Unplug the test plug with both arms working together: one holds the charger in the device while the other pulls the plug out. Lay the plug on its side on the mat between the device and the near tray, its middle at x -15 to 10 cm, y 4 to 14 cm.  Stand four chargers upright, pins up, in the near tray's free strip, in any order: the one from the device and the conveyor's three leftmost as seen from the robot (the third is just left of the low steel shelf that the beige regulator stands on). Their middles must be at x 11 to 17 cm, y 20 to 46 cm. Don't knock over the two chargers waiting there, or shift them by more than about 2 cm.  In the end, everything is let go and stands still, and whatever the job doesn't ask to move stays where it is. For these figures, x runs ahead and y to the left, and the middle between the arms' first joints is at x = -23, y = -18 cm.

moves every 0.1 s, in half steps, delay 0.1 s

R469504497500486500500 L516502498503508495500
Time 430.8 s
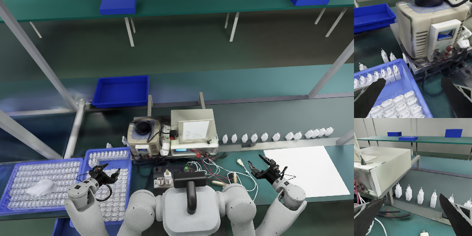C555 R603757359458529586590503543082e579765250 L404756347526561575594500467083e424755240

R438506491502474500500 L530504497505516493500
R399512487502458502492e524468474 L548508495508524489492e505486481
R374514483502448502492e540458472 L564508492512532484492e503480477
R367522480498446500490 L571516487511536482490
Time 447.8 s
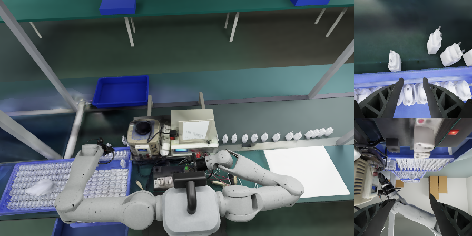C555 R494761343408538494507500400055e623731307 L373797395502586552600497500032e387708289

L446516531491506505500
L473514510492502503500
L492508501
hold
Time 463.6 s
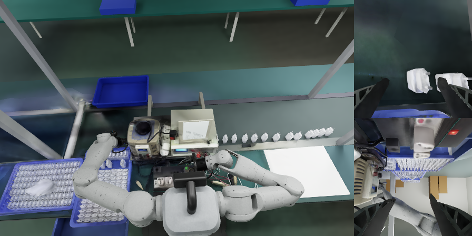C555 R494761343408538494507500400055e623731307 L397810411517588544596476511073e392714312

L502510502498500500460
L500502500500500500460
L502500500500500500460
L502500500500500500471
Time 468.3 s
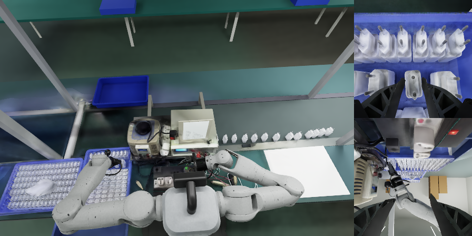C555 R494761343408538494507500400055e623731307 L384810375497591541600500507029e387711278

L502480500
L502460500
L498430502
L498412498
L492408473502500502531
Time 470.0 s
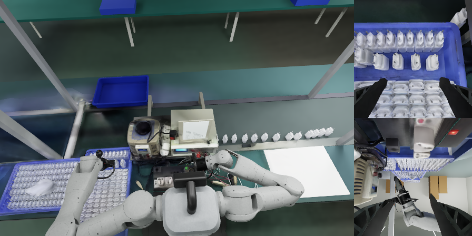C555 R494761343408538494507500400055e623731307 L383785362497591541600500507079e391705259

hold
hold
hold
hold
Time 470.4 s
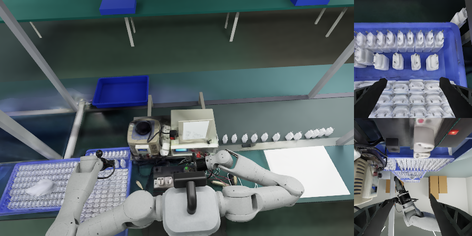C555 R494761343408538494507500400055e623731307 L383785362497591541600500507079e391705259

hold
hold
hold
hold
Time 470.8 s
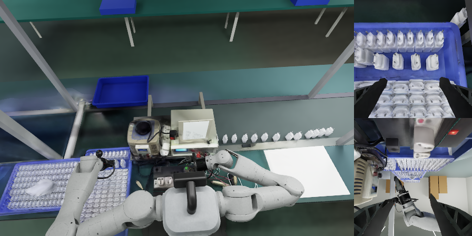C555 R494761343408538494507500400055e623731307 L383785362497591541600500507079e391705259

done
